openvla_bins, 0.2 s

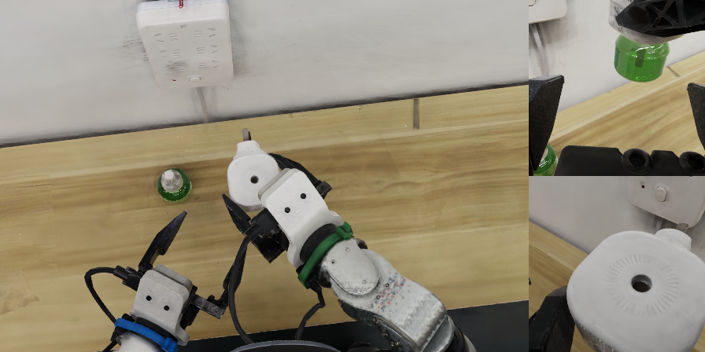R -11 8 828, -61 -57 55, 74 -65 15, 61. L -56 68 838, 45 -80 40, 88 46 -8, 69. Camera 1043, 0 -23 -97

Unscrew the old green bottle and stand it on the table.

128 128 129 128 127 128 65 132 125 129 129 128 128 219
